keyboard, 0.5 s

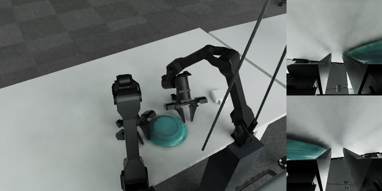R 198 857 728, 17 75 -64, 98 -4 21, 30. L 8 857 619, 47 74 -48, 70 3 72, 31. Camera 871, 0 70 72, 100 0 0

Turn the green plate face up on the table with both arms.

R> a3 r19 w5 i5 q1 j3 z3 L> a2 r20 w4 i6 e1 j3 z4
